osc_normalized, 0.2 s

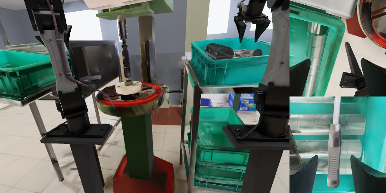R 330 -373 270, 44 -2 -90, -6 -100 0, 56. L 263 509 300, 47 10 -88, 22 -98 0, 87. Camera -404 -5 277, 93 15 -34, 13 -99 -7

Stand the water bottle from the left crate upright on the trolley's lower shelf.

[0.074, -0.017, -0.041, 0.007, 0.018, -0.012, -0.29, -0.037, 0.069, 0.000, 0.010, -0.002, 0.136, -1.00]
